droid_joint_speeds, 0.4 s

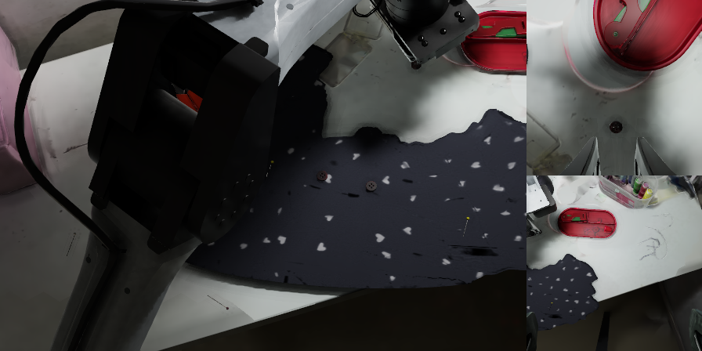R joints -12 77 99 -84 -6 -12, 279 -271 312, 47 1 -88, 3 -100 0, 98. L joints -36 139 123 -62 4 23, 415 -85 50, 13 -17 -98, -86 -51 -2, 25. Camera -1 3 708, 38 10 -92, 3 -100 -9

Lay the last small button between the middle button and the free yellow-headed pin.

[0.00, 0.00, 0.00, 0.00, 0.00, 0.00, 0.00, 0.00, 0.00, -0.01, 0.00, 0.00, 0.01, 0.73]
